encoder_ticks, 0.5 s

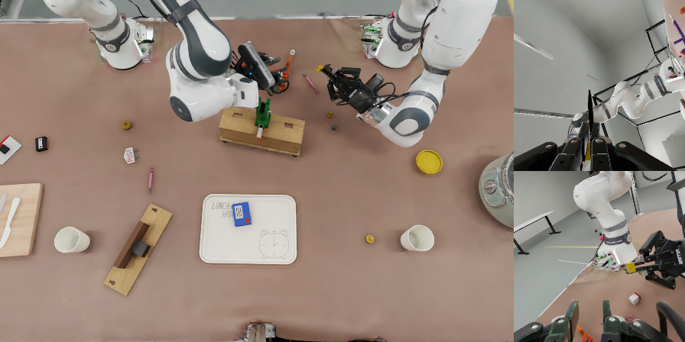R joints 61 18 -17 -112 78 102 -109, 260 66 276, -63 68 -38, 78 55 -30, 26. L joints -25 30 14 -138 -73 63 -71, 231 212 216, -54 -79 29, 23 -47 -85, 4. Camera 852 20 1050, -33 -2 -94, -1 100 -2
2737,2255,1851,775,2939,3204,810,26,1761,2387,2207,475,1221,2766,1235,4

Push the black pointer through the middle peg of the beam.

2734,2287,1856,798,2965,3210,795,26,1733,2386,2173,498,1196,2738,1117,0
